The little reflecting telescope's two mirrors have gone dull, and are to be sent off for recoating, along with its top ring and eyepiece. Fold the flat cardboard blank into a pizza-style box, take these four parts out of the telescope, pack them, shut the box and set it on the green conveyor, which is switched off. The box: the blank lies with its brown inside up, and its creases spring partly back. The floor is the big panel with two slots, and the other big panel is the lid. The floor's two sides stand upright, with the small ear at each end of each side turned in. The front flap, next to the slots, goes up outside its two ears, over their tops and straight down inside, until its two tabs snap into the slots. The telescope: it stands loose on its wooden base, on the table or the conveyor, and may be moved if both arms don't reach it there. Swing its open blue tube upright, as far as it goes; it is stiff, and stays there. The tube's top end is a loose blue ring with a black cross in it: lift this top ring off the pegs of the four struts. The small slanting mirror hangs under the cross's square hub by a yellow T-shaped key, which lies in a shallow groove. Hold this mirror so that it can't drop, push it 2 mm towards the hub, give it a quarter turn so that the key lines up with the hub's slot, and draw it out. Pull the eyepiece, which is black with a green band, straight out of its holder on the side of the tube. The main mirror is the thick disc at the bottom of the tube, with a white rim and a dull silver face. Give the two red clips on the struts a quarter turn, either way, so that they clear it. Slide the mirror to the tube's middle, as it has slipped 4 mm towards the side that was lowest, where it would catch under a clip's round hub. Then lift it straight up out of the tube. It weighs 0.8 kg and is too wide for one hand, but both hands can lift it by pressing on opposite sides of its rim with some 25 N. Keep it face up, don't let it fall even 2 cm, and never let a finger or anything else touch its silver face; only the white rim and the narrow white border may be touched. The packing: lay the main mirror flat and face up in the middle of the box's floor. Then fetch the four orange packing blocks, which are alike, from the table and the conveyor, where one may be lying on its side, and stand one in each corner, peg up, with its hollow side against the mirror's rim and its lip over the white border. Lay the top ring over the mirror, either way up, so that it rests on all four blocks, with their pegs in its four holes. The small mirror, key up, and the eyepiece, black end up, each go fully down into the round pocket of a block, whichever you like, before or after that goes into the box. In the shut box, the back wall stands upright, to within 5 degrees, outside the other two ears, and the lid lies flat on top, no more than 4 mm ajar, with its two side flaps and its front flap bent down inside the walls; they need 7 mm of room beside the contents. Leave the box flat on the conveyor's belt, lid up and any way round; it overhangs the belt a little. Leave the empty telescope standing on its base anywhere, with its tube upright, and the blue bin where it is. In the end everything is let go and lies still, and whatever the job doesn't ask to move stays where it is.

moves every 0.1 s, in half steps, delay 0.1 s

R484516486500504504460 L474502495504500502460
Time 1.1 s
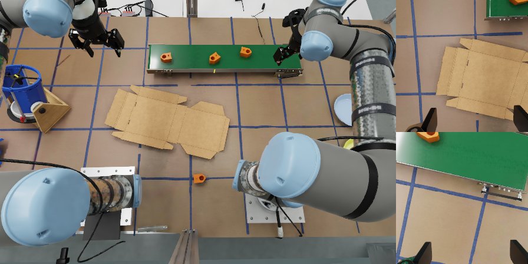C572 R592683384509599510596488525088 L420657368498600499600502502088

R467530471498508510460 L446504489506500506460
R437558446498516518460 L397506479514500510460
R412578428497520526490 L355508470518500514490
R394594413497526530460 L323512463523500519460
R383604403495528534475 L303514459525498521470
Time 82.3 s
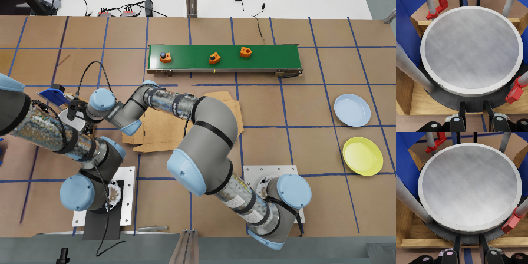C572 R373733334446584505508499600024 L332733338555584495492500400025

R492500502
R492498502 L502498500
R494496500 L504498500
R496496500 L506500500
R496494498 L506500500
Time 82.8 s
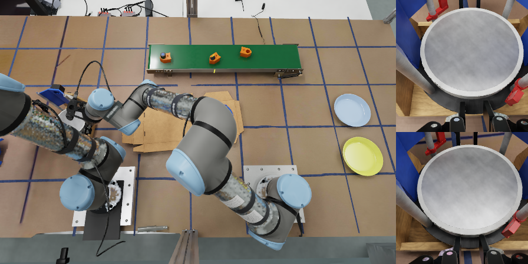C572 R372733335446584505509499600024 L333733338555584496492500400025

R496494498 L508502498
R496494498 L508502498
R496496500 L506502498
R496496500 L504502500
R496496500 L504500500
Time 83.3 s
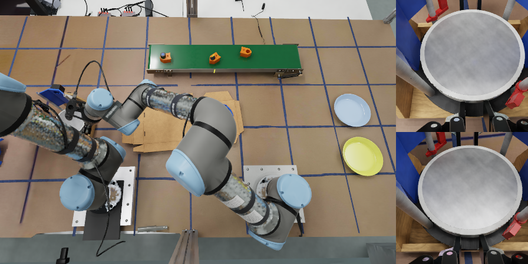C572 R372733334446584505509499600024 L333733338554584496492500400025

R496496500 L504500500
R496496498 L504500500
R498496498 L504500498
R498496498 L504500498
R498496498 L504502498
R498496498 L504502498
R498496498 L504502498
R498496498 L504502498
R498496498 L504502498
R498496498 L504500498
R496494498 L508502498
R494492496 L512502498
R494492496 L510502498
R494492496 L510502498
R494480496 L510490498
R492468496 L508478498
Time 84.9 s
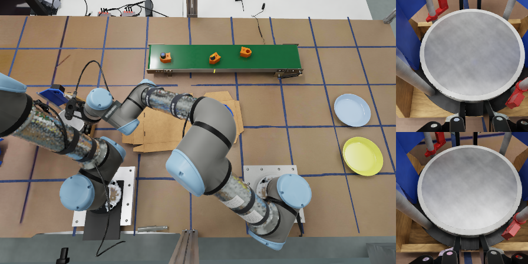C572 R372733335447585505509499600024 L333733338553584496492500400025

R492466496 L508476498
R492454496 L508468498
R492444498 L508462500
R492438498 L510458498
R492434498 L510454498
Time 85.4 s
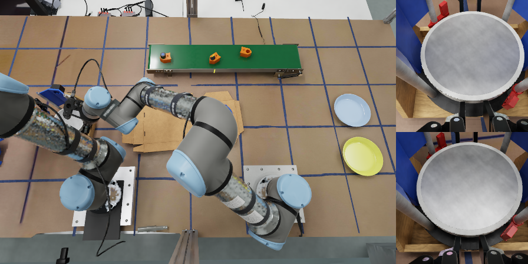C572 R372729334447585505509500600024 L333729338553584496492500400025

R492434496 L510452498
R492442496 L510462498
R492442496 L510462498
R492442496 L510460500
R492438496 L510458500
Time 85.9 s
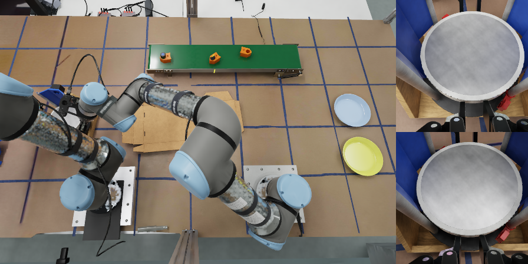C572 R372723334447585505509500600024 L333722338553584496492500400025

R490434496 L510454500
R490432496 L510452500
R490436496 L510456498
R492436496 L510454498
R492436496 L510454498
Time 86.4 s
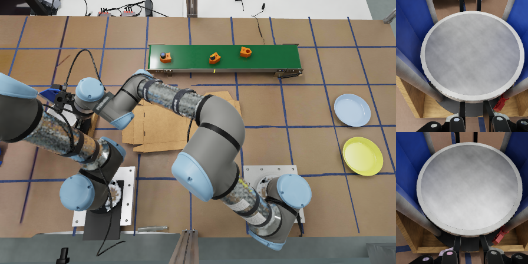C572 R372716335448585505509500600024 L333716338553585496492500400025

R492434496 L510452498
R492434496 L510452498
R492432496 L508452500
R490436496 L508454500
R492436496 L508454500
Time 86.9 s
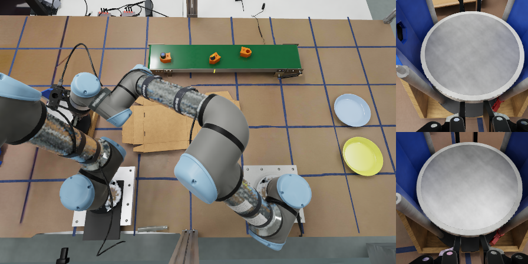C572 R372709335447585505509500600024 L333708338553584496492500400025

R492436496 L508454500
R492436494 L508452498
R492434494 L508452498
R492434494 L508450498
R492438494 L508454498
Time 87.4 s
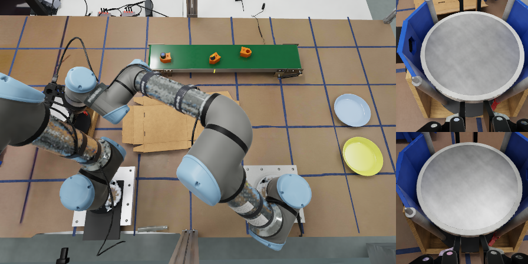C572 R372702335447585505509500600024 L333701338553584496492500400025

R492438494 L508454498
R492438494 L508454500
R492436494 L508452500
R492434494 L508450500
R492434494 L508450500
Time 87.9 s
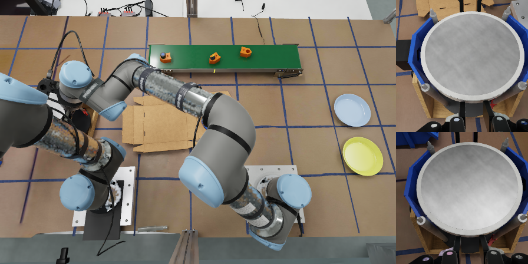C572 R372695334447585505509500600024 L333694338553584496492500400025

R494438494 L508454500
R494438494 L510454500
R496438494 L512454500
R496438494 L512452500
R498436494 L512450500
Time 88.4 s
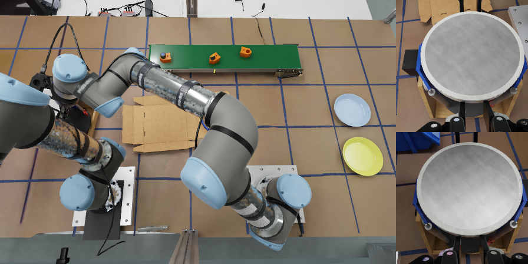C572 R372687334447585505509500600024 L333687338553584496492500400025

R498436494 L512450500
R498444496 L512458500
R508454496 L524470501
R520464499 L534478501
R518472498 L534488501
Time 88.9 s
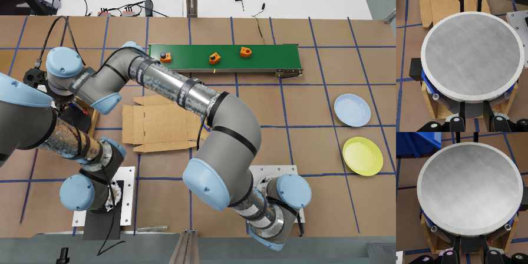C572 R373682334447585505509499600024 L334682338553584496492500400025

R528480499500496504500 L542492501500498498500
R532486501 L548496501
R526486501 L542498501
R530486501 L544500501
R532486501 L548500503
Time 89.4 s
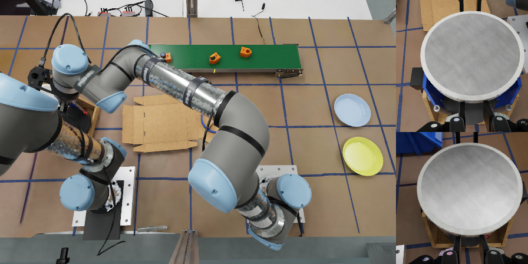C572 R377681335447585505508500600024 L339681338553585496493500400025

R526486499 L540500503
R530486501 L546500503500498498500
R532488501500496502500 L548500501
R526488501 L540500501
R530488501 L544500501
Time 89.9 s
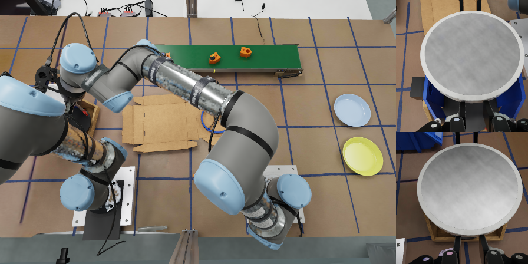C572 R383681335447585504507500600024 L344681338553585497494500400025

R534488501 L548500501500498496500
R526488499 L542500501
R530488501 L546500501
R534488501502498504500 L548500501
R526488501 L542500501
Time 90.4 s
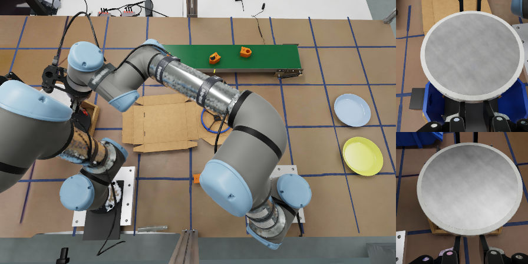C572 R387681335448585503507500600024 L349681338554584497494500400025

R530488501 L546500501498498498500
R532488501 L548500501
R526486501502496504500 L540500501
R528486501 L542500501
R528486501 L542500501500498498500
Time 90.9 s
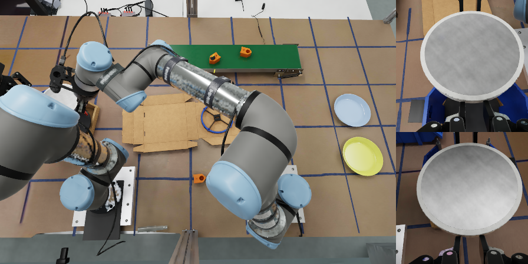C572 R392681336447585504506500600024 L354681338553584497495500400025

R526488501 L540500501
R526488501 L542500501
R524488501 L540500501
R524488501 L538500501
R520488501 L536500501
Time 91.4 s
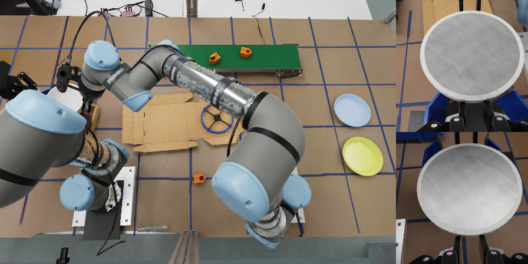C572 R397681336447585503505499600024 L358681338553585498496500400025

R518488500500496504500 L534500501500498496500
R518488500 L532500501
R516488498 L530500501
R514488498 L528500501
R512488498 L528500501
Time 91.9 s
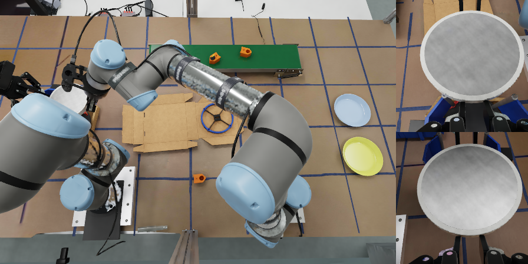C572 R400681337447585503504500600024 L361681338554584498497500400025

R510488498 L526500501
R508488498 L522500501
R506488498 L522500501
R506488498 L520500501
R506488498 L520500501
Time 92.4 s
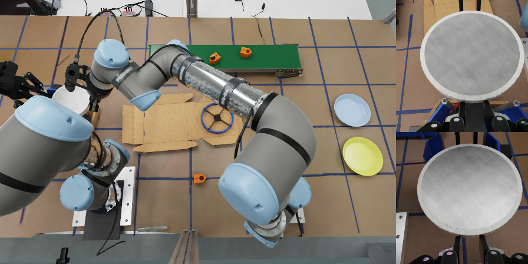C572 R402681337447585502504500600024 L363681338554584498497500400025

R504488498 L520500501
R504488498 L520500501
R504488498 L518500500
R504488498 L518500500
R504488498 L518500500
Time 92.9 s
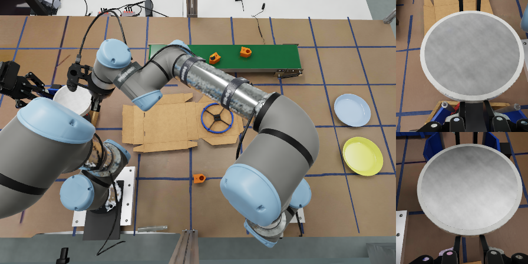C572 R403681337447585502504500600024 L365681338554584498497500400025

R504488498 L518500500
R504488498 L518498500
R504488498 L518498500
R504488498 L518500500500498498500
R502488498 L516500500
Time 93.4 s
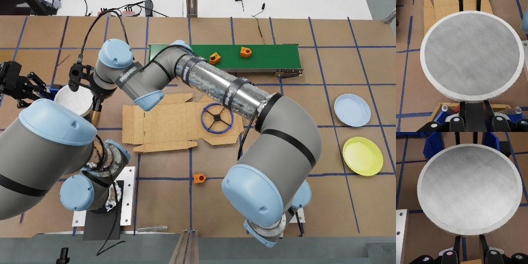C572 R405681337447585502504500600024 L366681338554584498497500400025

R500488498 L514500500
R498488498 L512500500
R496488498 L510500500
R496488498 L510500502
R496486498 L510500502
R494486498 L510500502
R494486496 L510500500
R494488496 L510500500
R494488496 L508500500
R494488496 L508500500
R494488496 L508500500
R494488496 L508498500
R494488496 L508500500
R498490496 L514502500
R504494498 L518506500
R508498498 L522508501
R512500498 L526510501
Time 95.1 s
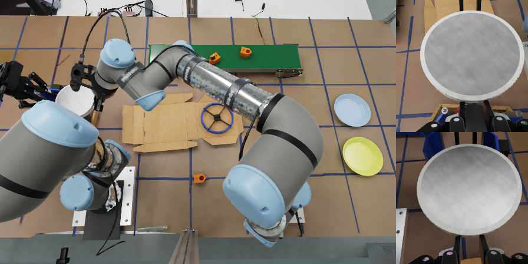C572 R406682337447585502504500600024 L367682338554584499498500400025

R514500498500496502500 L528512501
R514502498 L530512501
R520506501 L534518501
R526510501 L540522501
R524508501 L538520501498498498500
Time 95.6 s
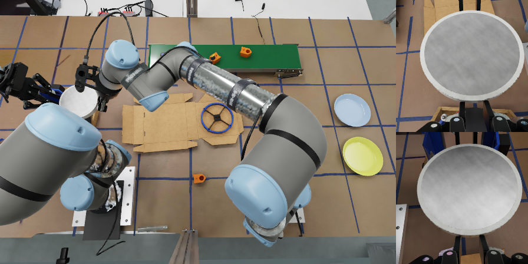C572 R409684337447585501503500600024 L370684339554584499498500400025

R526510501 L542522501
R528512501 L544522501
R524508501 L538520501
R526510501502496504500 L542522501
R528510501502496504500 L544522501500498498500
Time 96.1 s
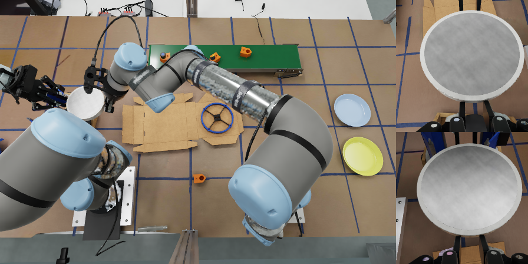C572 R413687338447585501503500600024 L375687339553584499499500400025

R524508501 L540520501
R526510501 L542522501
R528510501 L544522501
R522508501 L538520501
R526510501 L542522501
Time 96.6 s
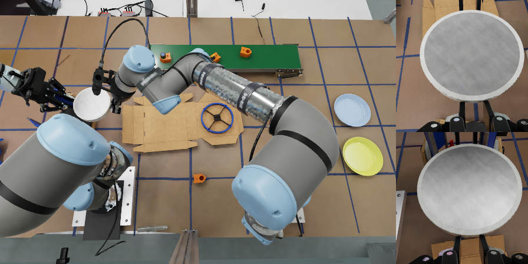C572 R418690338447585501502500600024 L379690339553585500499500400025

R528512501 L544522501500498496500
R524508501 L540520501
R526510501502496504500 L542522501
R528512501 L544522501
R524508501 L538520501
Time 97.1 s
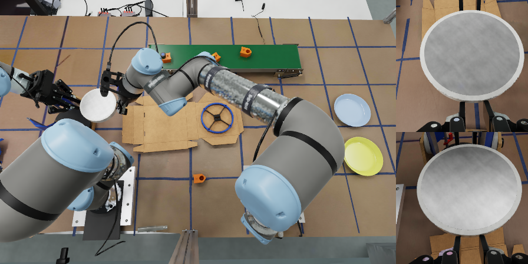C572 R423693339447585501501500600024 L384694339554584500500500400025

R526510501 L540522499
R528512501 L542522499500498498500
R522508501 L538520499
R526510501 L542522501
R528512503500496504500 L544524501
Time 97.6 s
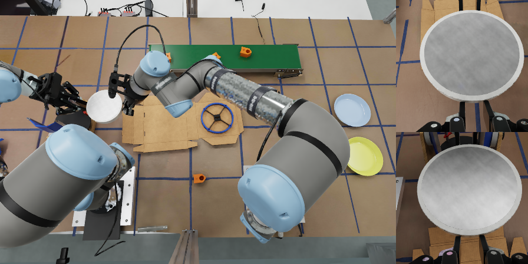C572 R428697339447585501500500600024 L389697339554584501501500400025

R524508501 L538520501
R526510501 L542522501
R528512501 L542522501500498498500
R522510501 L538520499
R526512503 L540522499
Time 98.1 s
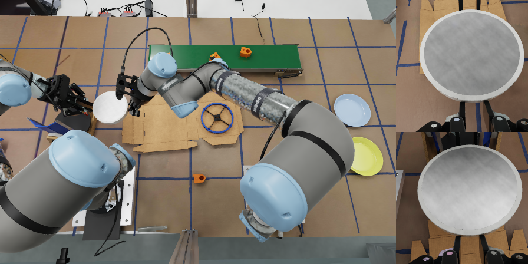C572 R432700340447585500499500600024 L393700339554584501501500400025

R528512503 L542522499
R524508501 L538520501
R526510501 L542522501
R528512503502496502500 L542522501498498498500
R522510503 L538520501
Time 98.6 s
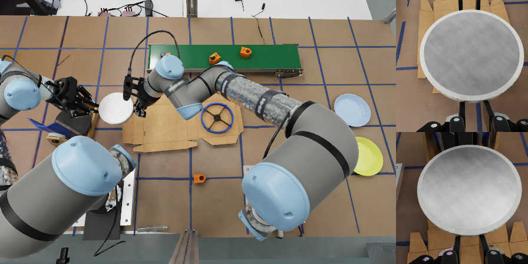C572 R437703340447585499499500600024 L398704339553585501502500400025

R524512503 L540522499
R526512503 L542522499
R522508501 L538520499
R526510501 L542522499500498496500
R528512501 L544524501
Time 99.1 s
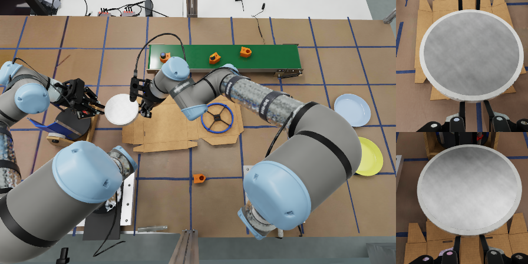C572 R441706341447585499498500600024 L402707339553585501503500400025

R524510501 L540520501
R526512503 L542522501
R528512503500496504500 L542522499
R522510503 L538520499
R526510503 L540522499500498498500
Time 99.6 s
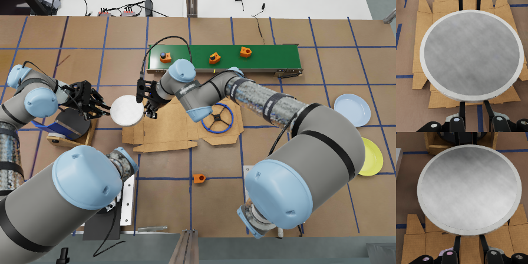C572 R445710341447585499497500600024 L407710340554584502504500400025

R528512503 L542522499
R522510501 L538520499
R526512503 L540520499
R526514503 L542522501
R522510503 L538520501
